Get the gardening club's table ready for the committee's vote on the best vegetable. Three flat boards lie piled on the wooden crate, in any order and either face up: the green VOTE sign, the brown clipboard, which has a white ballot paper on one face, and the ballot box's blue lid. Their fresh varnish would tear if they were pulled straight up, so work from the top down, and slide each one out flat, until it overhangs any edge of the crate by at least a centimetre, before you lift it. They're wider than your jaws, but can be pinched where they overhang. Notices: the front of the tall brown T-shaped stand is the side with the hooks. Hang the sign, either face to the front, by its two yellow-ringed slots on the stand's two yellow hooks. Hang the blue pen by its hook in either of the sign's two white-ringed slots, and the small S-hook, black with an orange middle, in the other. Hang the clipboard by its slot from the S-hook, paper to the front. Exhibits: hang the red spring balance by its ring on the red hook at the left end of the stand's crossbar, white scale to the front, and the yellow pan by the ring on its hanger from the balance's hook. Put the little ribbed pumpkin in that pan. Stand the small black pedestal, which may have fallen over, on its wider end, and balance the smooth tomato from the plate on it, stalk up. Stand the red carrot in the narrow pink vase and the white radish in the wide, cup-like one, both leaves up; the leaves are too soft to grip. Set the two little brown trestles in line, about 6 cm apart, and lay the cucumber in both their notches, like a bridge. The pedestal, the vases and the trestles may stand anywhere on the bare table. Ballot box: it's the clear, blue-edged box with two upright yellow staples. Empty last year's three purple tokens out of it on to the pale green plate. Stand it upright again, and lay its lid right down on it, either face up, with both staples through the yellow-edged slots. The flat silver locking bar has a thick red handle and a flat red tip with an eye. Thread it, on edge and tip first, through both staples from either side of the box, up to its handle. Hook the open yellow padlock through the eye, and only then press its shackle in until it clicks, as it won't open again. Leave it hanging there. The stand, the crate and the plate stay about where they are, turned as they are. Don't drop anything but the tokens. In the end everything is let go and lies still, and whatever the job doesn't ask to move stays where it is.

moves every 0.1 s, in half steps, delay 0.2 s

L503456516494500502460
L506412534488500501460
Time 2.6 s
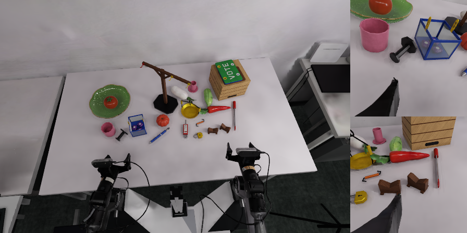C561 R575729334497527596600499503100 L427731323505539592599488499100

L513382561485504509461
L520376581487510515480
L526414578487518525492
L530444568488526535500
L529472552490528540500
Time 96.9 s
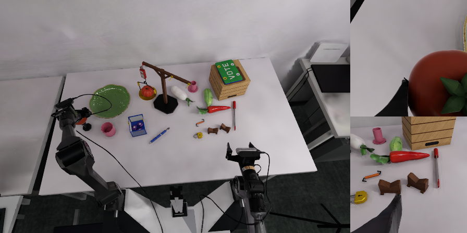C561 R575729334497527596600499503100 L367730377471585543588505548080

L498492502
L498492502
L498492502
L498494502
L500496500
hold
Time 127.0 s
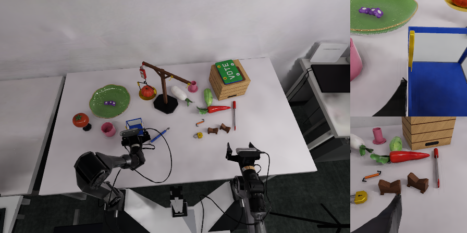C561 R575729334497527596600499503100 L443740359480546586598504521082

L496510494
L496510494
L496510494
L496510496
L496508496
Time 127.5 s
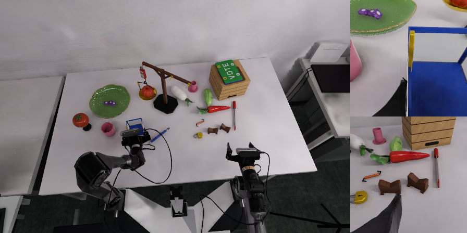C561 R575729334497527596600499503100 L444739359480545587598505520082

L496504498
hold
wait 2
L498516500
L498530502
L498534502
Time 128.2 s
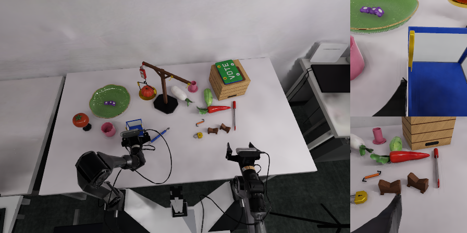C561 R575729334497527596600499503100 L443741358479546586598507521082

L502530502
L502522502
L500518502
L498516502
L498510502
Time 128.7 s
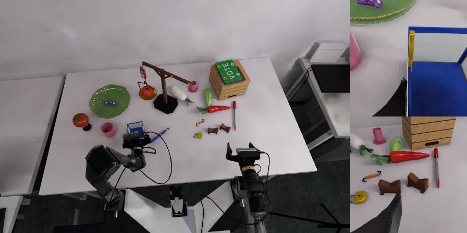C561 R575729334497527596600499503100 L443747358479547586598508520082

L498510502
L498512502
L496512502
L496508502
L496504500
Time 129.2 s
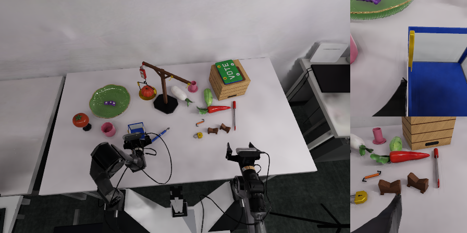C561 R575729334497527596600499503100 L443750358479546586598507520082

L496504500
L496506498
L496504500
L496504498
L496504498
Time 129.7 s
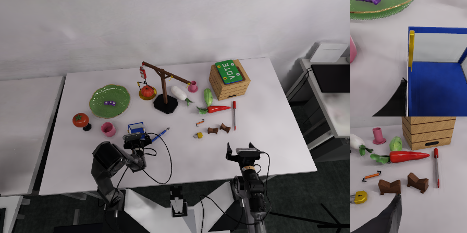C561 R575729334497527596600499503100 L443750358479545587598507520082

L498504498
L498504498
L496504498
L498504498
L498504498
L498504498
L498504498
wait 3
L498502498498498500514
L498502498498498500514
L500502498498500498510
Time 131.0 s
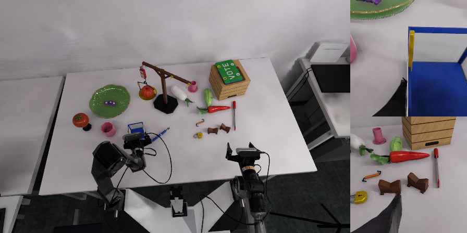C561 R575729334497527596600499503100 L443750359479545587598506520083

hold
hold
L504500500
L504500500
L509492484
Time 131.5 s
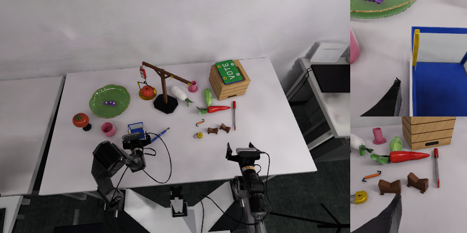C561 R575729334497527596600499503100 L442750358478546586598506521095

L514482471
L510484472
L506486472
L506486472
L508484472
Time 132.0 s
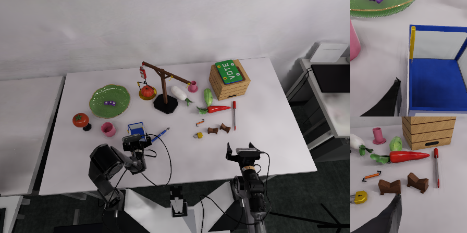C561 R575729334497527596600499503100 L444749356479546586598505521095

L503488476
L503490480
L503490482
L503488482
L503488482
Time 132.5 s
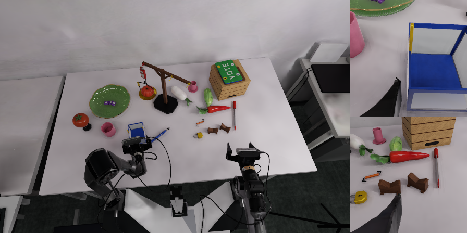C561 R575729334497527596600499503100 L445746351479546586598505521095

L503490486
L500492492
L498494496
L500494498
L500494498
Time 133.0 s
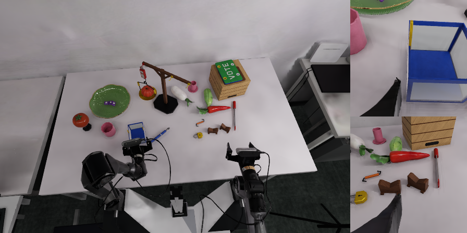C561 R575729334497527596600499503100 L445745348479547586598505522095

L500494500
L500496500
hold
hold
hold
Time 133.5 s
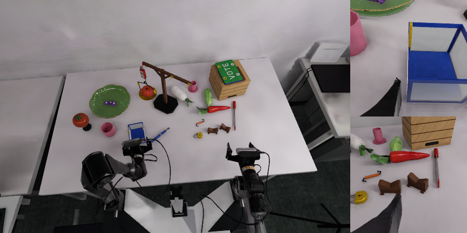C561 R575729334497527596600499503100 L445744348479546586598505521095

hold
R499472510496500500479 L503506486490508493500
R501444518492500500479 L506514472481516485500
R501440518494500500489 L508516472479516485500
R498436530494500502500 L518516473479518483500
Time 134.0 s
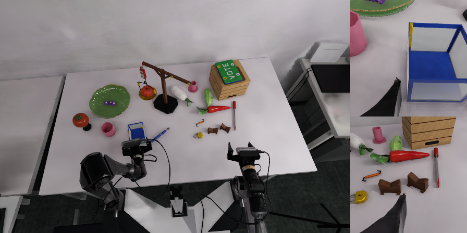C561 R575727335497529596600499503085 L445744347481548586598504519095

R498440540488500501500 L526512473481518481500
R497436548486498501500 L528512471481520479500
R488450563480496505500 L540508466479524475500
R480472573469496508500 L550504461478528471500
R481492553474496507500 L542502470483520479500
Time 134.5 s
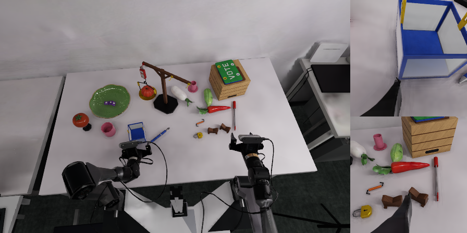C561 R575713341497536593600500503080 L448746341498560580599492508095

R474516545469496508500 L546494468483522477500
R470538540464496506500 L554486467483526473500
R460556542458496506500 L566474460484532467500
R456564538456498504500 L575464454484536465500
R471546522470500502500 L554472469487524475500
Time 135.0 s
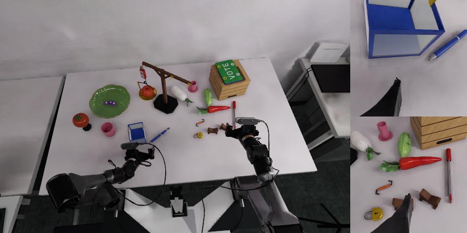C561 R570714352491555583600507506080 L456744335521567571596474495095

R471548518470502498500 L552462471489524477500
R465558518466500496500 L556448469491526475500
R469546516472500496500 L550450473493524478500
R469554514472502494500 L548444469493526480500
R465562512470502492500 L544434464493528480500
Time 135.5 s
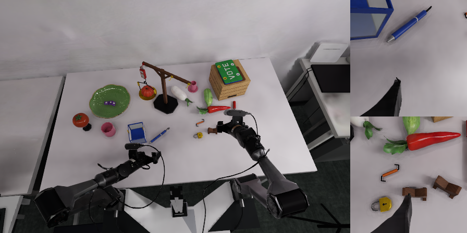C561 R562724358490573567599510504080 L466738328545566560588457480095

R467558512472502490500 L542434464495526480500
R467562508473502488500 L532430460495528486500
R468566506473502486500 L524426457495528488500
R464570506473504484500 L521418453497530488500
R478548503481502489500 L507418448498528496500
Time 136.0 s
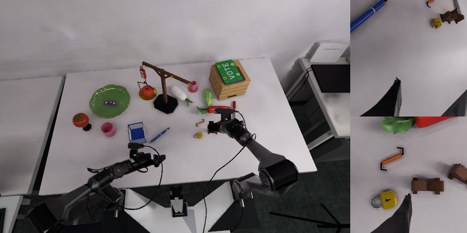C561 R555735360494585553600506502080 L472728322562561550578446469095

R492524500490502491500 L493418448498526502500
R502508498496500496500 L483426451498522506500
R504504498 L462436456499514514500
R504502498 L448442459499506520500
R504502498 L440448465499500524500
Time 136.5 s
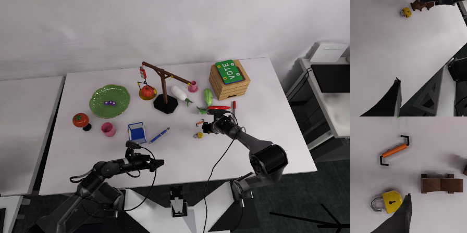C561 R550743361499590544600501500079 L473712313572559537569444455095

R504502498 L433452488503486524500
L427450510511474523500
L445462515509476515500
L444462527513470513500
L442458535515466513500
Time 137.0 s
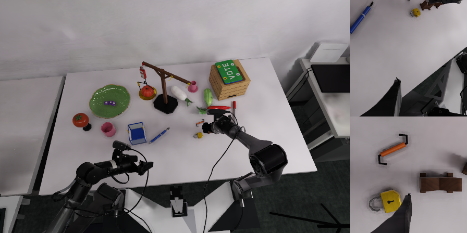C561 R551743361500590543600500500079 L462701308563567540577455455095

L454464530514472509500
L446466531513468511500
L438466533513464513500
L422468536513456517500
L412478533511452521500
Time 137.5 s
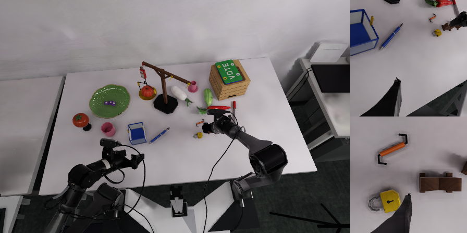C561 R551743361500590543600500500079 L452695314547567558588466468095

L408498527503452524500
L409512521497454524500
L433512510495466520500
L436524506491470520500
L432540506487468519500
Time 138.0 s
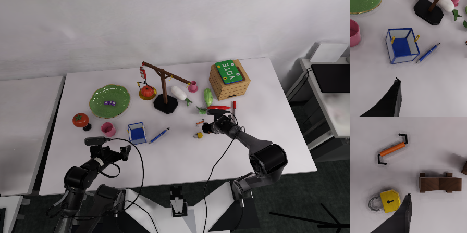C561 R551743361500590543600500500079 L436694319520568571598479493095

L436544506485470519500
L431542518493472520500
L426534532501474520500
L428526540507478520500
L454514534507488514500
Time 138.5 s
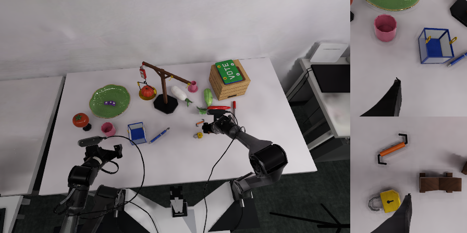C561 R551743361500590543600500500079 L424700321497572569599491513095

L464514528507492512500
L467516524507492512500
L463518522505492512500
L465514518503492512500
L471510516503494512500
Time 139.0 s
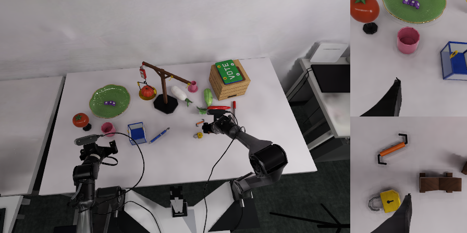C561 R551743361500590543600500500079 L416705327485567572598500521095

L477508515504494508500
L479508513502494506500
L479508511502494506500
L479508511502494506500
L479508509502494506500
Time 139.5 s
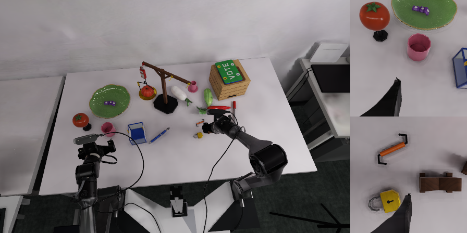C561 R551743361500590543600500500079 L412707330478564574597506523095

L484504507
L488502503
L492500502
L492502502
L492502502
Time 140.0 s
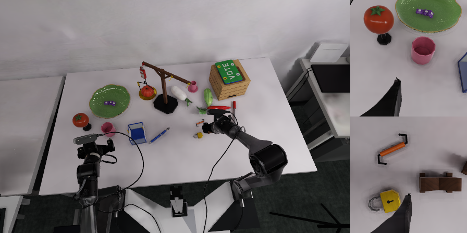C561 R551743361500590543600500500079 L410708331476562575597508525095

L492502502
L494500502
hold
hold
hold
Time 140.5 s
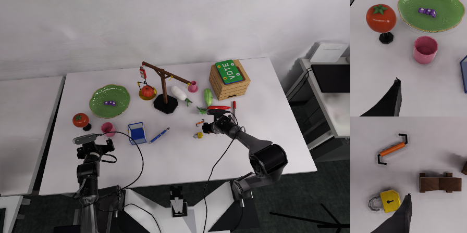C561 R551743361500590543600500500079 L409709331475563574596508526095

hold
R502522508
R503538514
R501542516
R503540514
R503534512
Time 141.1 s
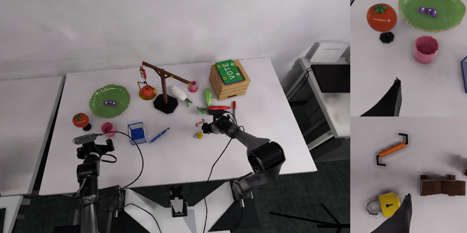C561 R551745362500591542600499501079 L409709331474563573596508527095

R503530510
R504526508
R502522504
R502520504
R504520504
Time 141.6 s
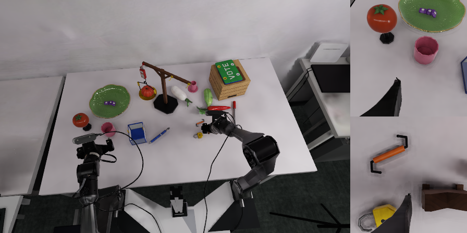C561 R551752364500591542600499501079 L409708331474563574596508526095

R504520504
R504518502
R502512500
R502508498
R502504498500502500460
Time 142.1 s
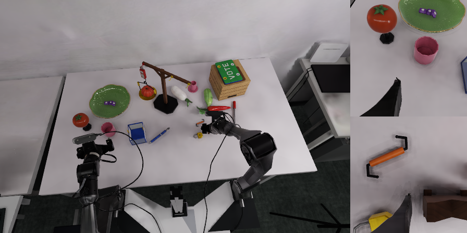C561 R551755366500591543600499501079 L409708331474563574596508526095

R502504496500502500460
R502504496500502500460
R502504496500502500460
R500504496500500502460
R500504496500500500460
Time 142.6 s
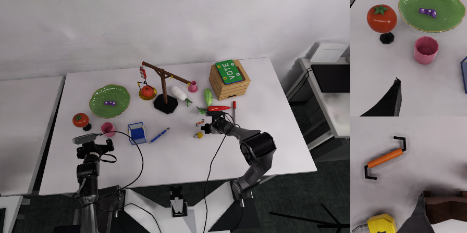C561 R551756366501590543600499500053 L409708331474563574596508526095

R500504496
R500504496
R500502498
R500502498
R500502498
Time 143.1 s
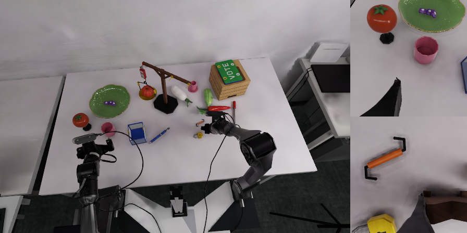C561 R551756366501590543600499500053 L409708331474563574596508526095

R502502498
R502502498
R500502498
R500502498
R500486498
R500472498
R502452496498502500490
R502430498500504502490
R506428496502518502490
R513438487502530502490
R521456481502540502490
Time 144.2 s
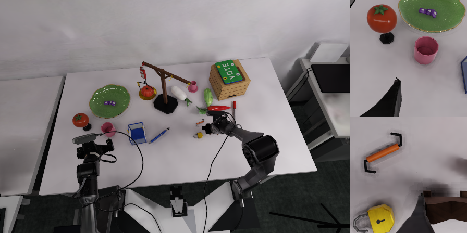C561 R552751364502591540600498498053 L409708331474563574596508526095

R525466481504544502490
R517474491504530500490
R517478489504528498490
R517480489504526498490
R519478489506526498490
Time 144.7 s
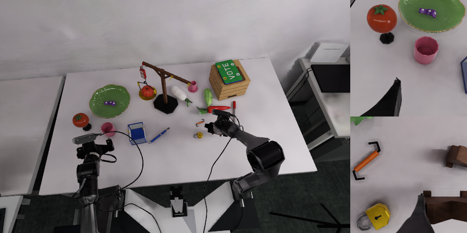C561 R555746359511592538597499474053 L409708331474563574596508526095

R514480495506518500490
R512480497506516500490
R512480497506516498490
R514478495506520498490
R516478493506522498490
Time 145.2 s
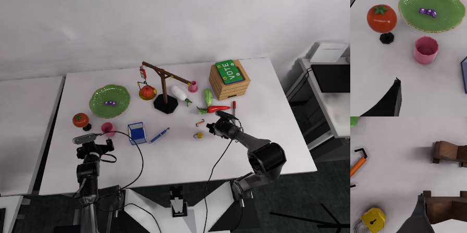C561 R557746356516591537592499462053 L409708331474563574596508526095

R512480495506516498490
R508482498504510498490
R504482502
R502482504
R502482506
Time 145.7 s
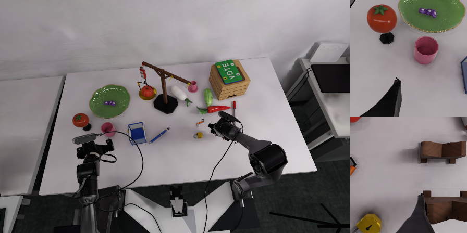C561 R559745354522591536587498451053 L409708331474563574596508526095

R502482508
R500484508
R500488508
R500492504
R500496502
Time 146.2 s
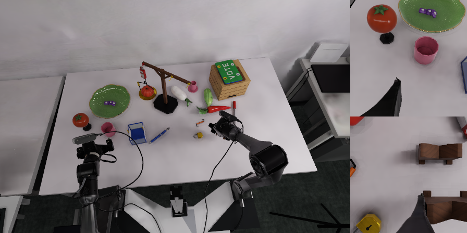C561 R559744354522591536587498451053 L409708331474563574596508526095

hold
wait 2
R500522500
R500538502
R502544500
R500546498
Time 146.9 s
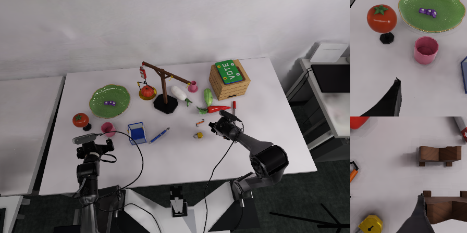C561 R560744355523590537587499450053 L409708331474563574596508526095

R500544496
R500540496
R500536496
R500530496
R500530494
